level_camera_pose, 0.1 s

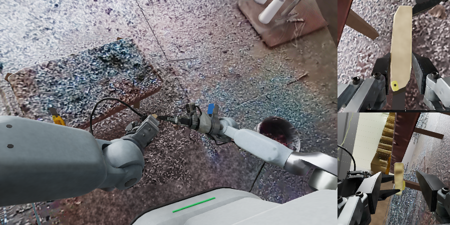R 68 648 206, -99 -11 7, -8 95 31, 47. L 11 646 169, 16 85 51, 77 21 -60, 26. Camera 864, 15 93 33, 99 -16 0
R517662301401489507492595531047 L503662292516585551577521440026

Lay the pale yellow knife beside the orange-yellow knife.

R511661302401489507492595530046 L503662292516585551577521440000
